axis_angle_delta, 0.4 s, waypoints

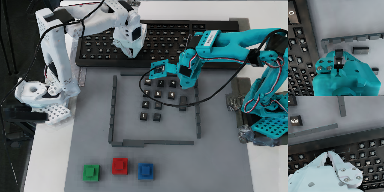R -147 -92 24, 0 0 -100, -15 -99 0, 0. L -80 59 23, -3 -1 -100, 100 -6 -3, 17. Camera 228 -9 582, -42 -5 -91, -8 100 -1

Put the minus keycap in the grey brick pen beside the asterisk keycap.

right rotation: -0.60 -0.61 -0.51 0.1
left position: 0.6 0.2 -0.3; rotation: 0.92 -0.40 -0.03 0.7; gripper: 3.2
